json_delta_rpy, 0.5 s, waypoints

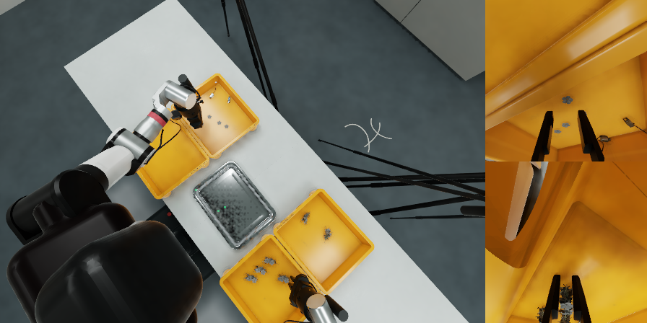R 247 -436 19, 0 0 -100, -85 -52 0, 16. L 377 412 51, -8 4 -100, 50 87 0, 32. Camera 301 -21 1019, 12 14 -98, 78 -63 0

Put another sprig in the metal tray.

{"right": {"position": {"x": 15.8, "y": 11.6, "z": 80.1}, "rotation": {"roll": -0.1, "pitch": -0.1, "yaw": 3.6}, "grip": 0.72}, "left": {"position": {"x": 0.1, "y": -0.1, "z": 0.1}, "grip": 0.65}}
